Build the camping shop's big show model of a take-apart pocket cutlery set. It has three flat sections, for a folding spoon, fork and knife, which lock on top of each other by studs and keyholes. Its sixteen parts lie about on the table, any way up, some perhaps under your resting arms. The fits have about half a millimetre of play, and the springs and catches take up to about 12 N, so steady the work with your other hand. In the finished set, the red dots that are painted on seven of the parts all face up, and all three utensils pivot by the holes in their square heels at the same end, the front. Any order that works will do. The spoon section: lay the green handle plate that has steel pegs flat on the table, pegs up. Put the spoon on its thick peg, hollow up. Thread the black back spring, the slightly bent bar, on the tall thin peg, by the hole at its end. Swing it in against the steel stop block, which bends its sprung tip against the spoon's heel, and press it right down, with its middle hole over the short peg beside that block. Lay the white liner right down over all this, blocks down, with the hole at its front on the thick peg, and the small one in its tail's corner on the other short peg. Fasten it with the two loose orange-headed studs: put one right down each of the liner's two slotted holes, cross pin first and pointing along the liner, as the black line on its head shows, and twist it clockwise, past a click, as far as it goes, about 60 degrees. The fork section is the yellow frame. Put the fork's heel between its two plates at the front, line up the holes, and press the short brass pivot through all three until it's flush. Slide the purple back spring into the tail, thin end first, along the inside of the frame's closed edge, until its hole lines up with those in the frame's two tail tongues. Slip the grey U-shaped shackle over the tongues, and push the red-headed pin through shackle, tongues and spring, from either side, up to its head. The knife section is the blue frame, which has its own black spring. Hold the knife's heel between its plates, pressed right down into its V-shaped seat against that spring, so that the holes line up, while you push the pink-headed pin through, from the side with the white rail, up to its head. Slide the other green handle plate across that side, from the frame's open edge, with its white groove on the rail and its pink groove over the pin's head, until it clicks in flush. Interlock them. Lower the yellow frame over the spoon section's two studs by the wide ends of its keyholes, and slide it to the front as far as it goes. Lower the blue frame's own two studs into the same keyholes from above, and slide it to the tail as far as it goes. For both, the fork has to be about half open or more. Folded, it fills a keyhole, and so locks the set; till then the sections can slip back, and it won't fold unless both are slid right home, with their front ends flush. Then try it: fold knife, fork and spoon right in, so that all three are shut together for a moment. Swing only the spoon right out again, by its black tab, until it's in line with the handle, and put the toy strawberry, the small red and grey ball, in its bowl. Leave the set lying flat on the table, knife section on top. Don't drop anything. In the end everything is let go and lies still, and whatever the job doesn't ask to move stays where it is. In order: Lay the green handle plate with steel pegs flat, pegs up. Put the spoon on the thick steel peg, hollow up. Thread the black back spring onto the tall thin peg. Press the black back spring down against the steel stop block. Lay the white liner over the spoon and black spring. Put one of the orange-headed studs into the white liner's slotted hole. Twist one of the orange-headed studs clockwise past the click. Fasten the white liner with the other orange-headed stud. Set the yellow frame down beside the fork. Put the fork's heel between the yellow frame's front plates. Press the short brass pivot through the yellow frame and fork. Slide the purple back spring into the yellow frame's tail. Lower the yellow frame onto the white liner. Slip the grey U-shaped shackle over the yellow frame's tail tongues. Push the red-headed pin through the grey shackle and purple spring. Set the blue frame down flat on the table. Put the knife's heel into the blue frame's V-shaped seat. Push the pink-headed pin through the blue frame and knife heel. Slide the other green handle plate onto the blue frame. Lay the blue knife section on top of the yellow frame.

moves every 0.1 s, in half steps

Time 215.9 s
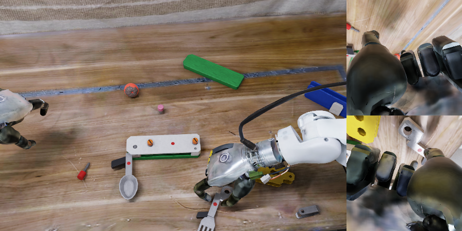C555 R524713336490597477592500461023e620649285 L418686370504598521518479596063e385583261

R492546483
R495528489
R497518492
R497516496
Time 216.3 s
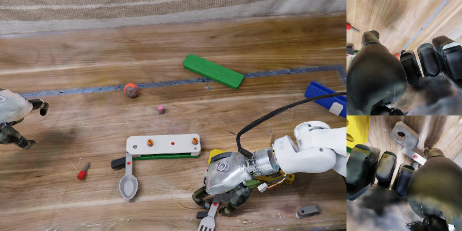C555 R524718335490597477592500461023e619651283 L418686370504598521518479596063e385583261

R497514496500502500475
R497506496500502500475
R496504497500500500488
R498504498500500500488
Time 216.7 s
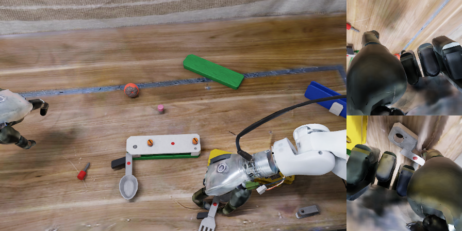C555 R523719334490597477592501461014e619652283 L418686370504598521518479596063e385583261

R498504498500500500488
R500476498
R500448498
R497454504
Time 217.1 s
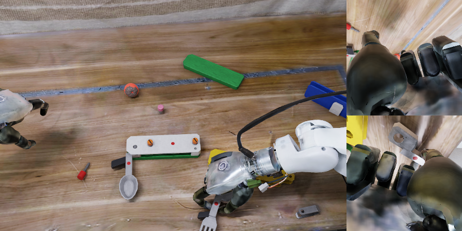C555 R524714334490597476592500461014e620650283 L418686370504598521518479596063e385583261

R497480506
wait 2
R498496502
R498496502
hold
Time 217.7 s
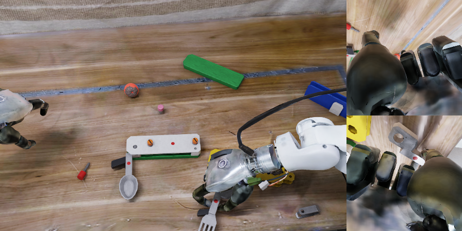C555 R523713334490597477592500461014e619650284 L418686370504598521518479596063e385583262

hold
R479500521500500500490 L529504508504506499500
R460502541498498498490 L559508514507514495500
R449500548 L573514514507516495500
R471516537 L571518511507516495500
